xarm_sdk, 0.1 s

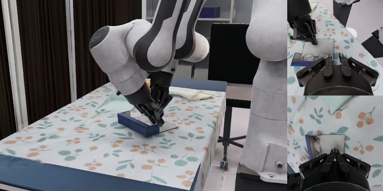R 382 69 25, 12 24 -96, -50 -83 -27, 1. L 329 189 56, -29 -50 -81, -87 48 2, 24. Camera 15 1061 406, 36 -89 -28, -93 -38 0
right.set_servo_cartesian([381.5, 69.3, 24.8, -164.2, 1.0, -30.7])
right.set_gripper_position(12)
left.set_servo_cartesian([328.7, 189.3, 55.6, 178.9, -35.6, -118.3])
left.set_gripper_position(236)

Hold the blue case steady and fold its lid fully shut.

right.set_servo_cartesian([376.6, 43.8, 36.6, -158.7, 0.0, -29.6])
right.set_gripper_position(4)
left.set_servo_cartesian([335.8, 186.7, 42.2, 179.6, -35.2, -119.1])
left.set_gripper_position(240)
